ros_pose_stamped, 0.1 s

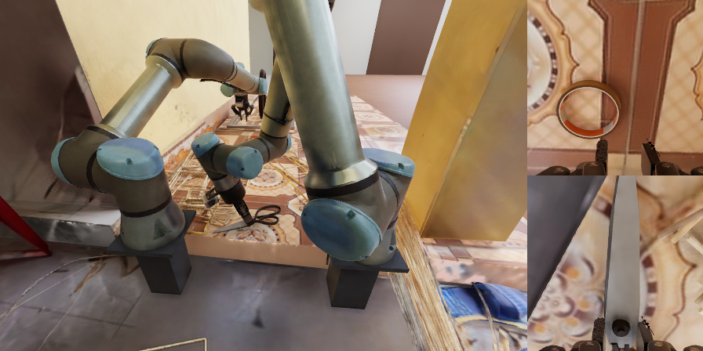R 161 40 29, 16 -30 -94, 88 47 -1, 26. L 933 167 163, 36 0 -93, 1 100 0, 28. Camera -411 -57 531, 87 7 -50, 8 -100 0
right_pose: {position: {x: 0.1609, y: 0.0395, z: 0.0293}, orientation: {x: 0.505, y: 0.846, z: -0.091, w: 0.146}}
right_gripper: {position: 0.0258}
left_pose: {position: {x: 0.9332, y: 0.1670, z: 0.1630}, orientation: {x: 0.003, y: 0.983, z: -0.002, w: 0.184}}
left_gripper: {position: 0.0281}

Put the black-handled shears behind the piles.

right_pose: {position: {x: 0.1639, y: 0.0332, z: 0.0331}, orientation: {x: 0.505, y: 0.846, z: -0.091, w: 0.147}}
right_gripper: {position: 0.0004}
left_pose: {position: {x: 0.9333, y: 0.1670, z: 0.1633}, orientation: {x: 0.003, y: 0.983, z: -0.001, w: 0.184}}
left_gripper: {position: 0.0284}
